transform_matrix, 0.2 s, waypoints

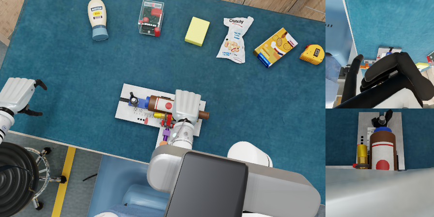R 401 1 106, 1 50 -86, 100 -2 0, 0, tips -28 96 126, -33 110 128, -30 80 72, -46 83 67, -64 89 60. L 322 417 190, 6 -57 -82, 99 11 0, 72, tips 36 59 138, 39 144 136, 32 81 71, 49 85 65, 65 90 57. Camera 194 1 1125, 19 4 -98, 20 -98 0
right matrix: 0.019 1.000 0.015 0.401 0.863 -0.024 0.504 0.001 0.505 0.003 -0.863 0.106; gripper: 0.000; thumb: -0.028 0.096 0.126; index: -0.033 0.110 0.128; middle: -0.030 0.080 0.072; ring: -0.046 0.083 0.067; little: -0.064 0.089 0.060
left matrix: -0.093 0.994 0.065 0.322 0.814 0.113 -0.569 0.417 -0.573 0.000 -0.820 0.190; gripper: 0.072; thumb: 0.036 0.059 0.138; index: 0.039 0.144 0.136; middle: 0.032 0.081 0.071; ring: 0.049 0.085 0.065; little: 0.065 0.090 0.057

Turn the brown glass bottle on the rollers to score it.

right matrix: 0.018 1.000 0.017 0.401 0.863 -0.024 0.505 -0.001 0.505 0.006 -0.863 0.135
left matrix: -0.092 0.994 0.065 0.322 0.815 0.113 -0.568 0.417 -0.572 0.000 -0.820 0.189; gripper: 0.076; thumb: 0.036 0.060 0.138; index: 0.039 0.143 0.136
